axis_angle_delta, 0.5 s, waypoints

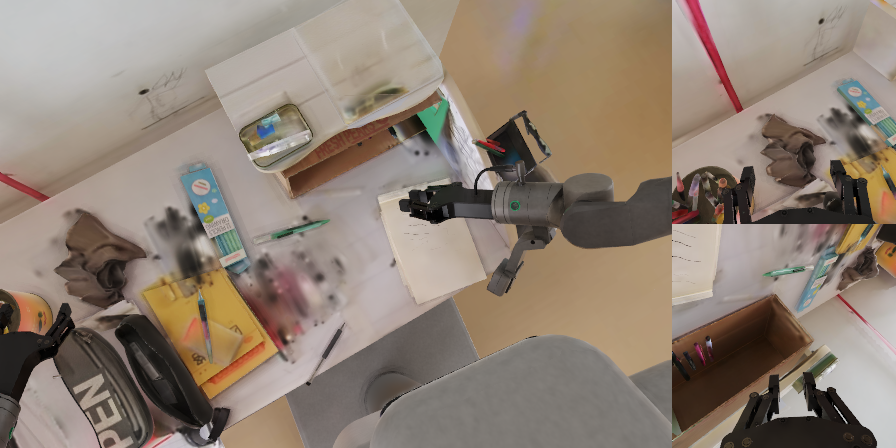R 323 -104 173, 46 67 -58, -35 74 58, 23. L 360 444 221, 76 -28 -59, -36 -93 -1, 72. Camera 173 77 1058, 18 -7 -98, -37 -93 0

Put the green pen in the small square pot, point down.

right position: 1.3 11.0 -5.4; rotation: 0.12 0.68 -0.73 33.1; gripper: 2.4
